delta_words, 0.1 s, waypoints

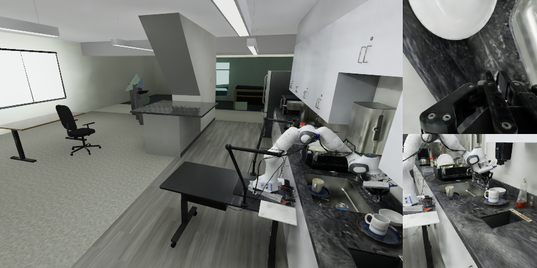R 1283 899 1223, 36 93 -11, -66 33 68, 14. Camera 1137, 0 32 95, 100 0 0

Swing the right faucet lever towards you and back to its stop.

R left 22 away 23 tipaway 7 cw 18 tipright 3 close 14
